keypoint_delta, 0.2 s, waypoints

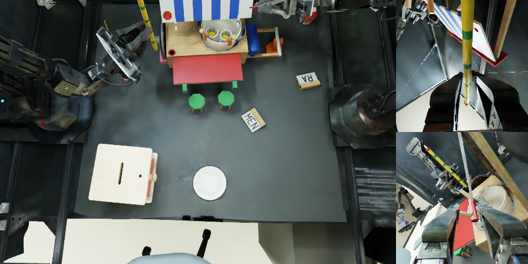R 159 593 470, -100 0 -5, -4 66 75, 25. L -133 569 394, 77 -27 58, -60 0 80, 10. Camera 818, -1 97 22, 100 1 0

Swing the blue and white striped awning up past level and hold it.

R501480478499500507499504490 L500500500507500492494500508
